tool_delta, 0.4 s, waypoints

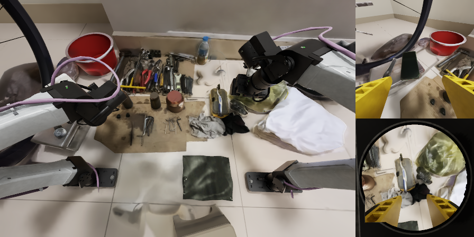R 240 420 326, 6 91 41, 99 0 -15, 49. L -360 397 283, -72 38 58, 63 1 77, 94. Camera 613, -1 89 46, 100 1 0

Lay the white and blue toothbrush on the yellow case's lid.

done
